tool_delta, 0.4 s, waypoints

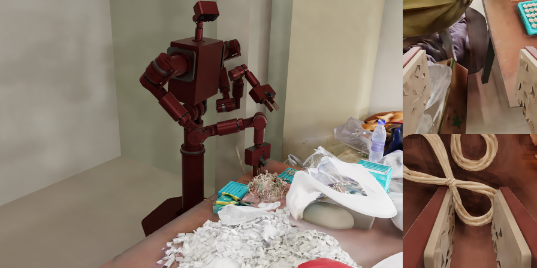R 270 845 1757, 0 100 0, -73 0 -69, 15. L 388 603 2059, 53 64 -56, -73 0 -69, 37. Base. Head -34 57. Camera 863, 0 34 94, 100 0 0

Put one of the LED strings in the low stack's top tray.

R512574423501501528485 L500500500500500500499 B500500501 E500500
